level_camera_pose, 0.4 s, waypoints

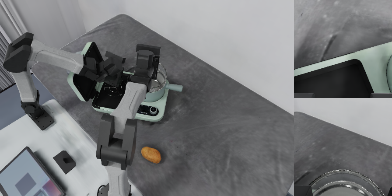R 13 715 639, 19 43 89, 98 1 -21, 27. L -146 836 667, 36 68 64, 87 1 -49, 18. Camera 918, 0 83 56, 100 0 0
R503679410519543589598501479027 L464709417536568564587501451018

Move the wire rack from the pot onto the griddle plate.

R503682408518547586598501479000 L464709417536568563586500450018
